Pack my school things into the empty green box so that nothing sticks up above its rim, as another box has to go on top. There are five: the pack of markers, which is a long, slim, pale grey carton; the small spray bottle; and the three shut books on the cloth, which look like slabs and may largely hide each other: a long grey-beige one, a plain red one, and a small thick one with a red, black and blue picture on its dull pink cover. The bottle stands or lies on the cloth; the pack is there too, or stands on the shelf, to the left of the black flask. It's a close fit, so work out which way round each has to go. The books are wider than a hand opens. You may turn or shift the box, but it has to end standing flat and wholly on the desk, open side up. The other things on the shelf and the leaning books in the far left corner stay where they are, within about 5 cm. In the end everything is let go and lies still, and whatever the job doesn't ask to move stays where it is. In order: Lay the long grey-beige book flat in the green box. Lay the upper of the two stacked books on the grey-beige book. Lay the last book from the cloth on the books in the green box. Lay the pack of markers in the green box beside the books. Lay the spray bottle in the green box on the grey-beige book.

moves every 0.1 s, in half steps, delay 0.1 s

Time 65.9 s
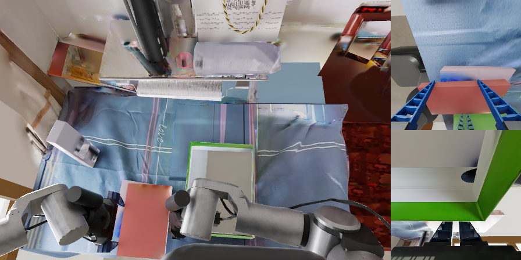C566 R464725276463593504493501400011e554651255 L427725273510599499507500600101e379615239

R481490495500500506500 L530498501501502492500
R476488495499500508500e499490513 L534498500502502490500
R474486494499498508500e499488515 L539496500502502490500
R476484495501498509500 L537496499502500490500
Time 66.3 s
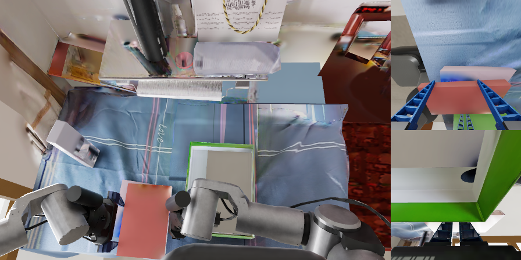C566 R464725276463593504492501400011e554651256 L427725273510599499507500600101e379615239

R476484495501500509500 L537496499502500490500
R476484495499500508500 L537496499502502490500
R476484495500498506500 L537496499502502490500
R475484493500498506500 L537496499501502492500
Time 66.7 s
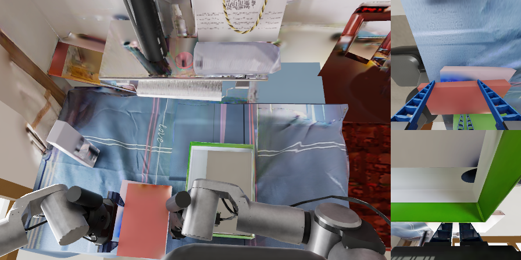C566 R464725276462593504492501400011e554650256 L427725273510599499507500600101e379615238

R474484494499498508500 L537496499501502492500
R474486494499500508500 L537496499499502491500
R474484494499500508500 L537496499500502489500
R474484494499500508500 L537496499502502490500
